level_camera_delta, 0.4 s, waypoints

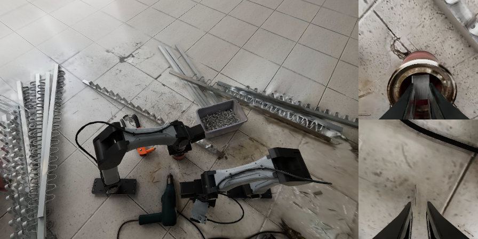R 91 882 96, -4 99 -17, -96 1 29, 21. L -8 846 322, -5 99 16, 97 0 24, 19. Camera 911, 0 87 50, 100 0 0

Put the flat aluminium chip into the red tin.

R501502499500499500501 L498511499499500501494
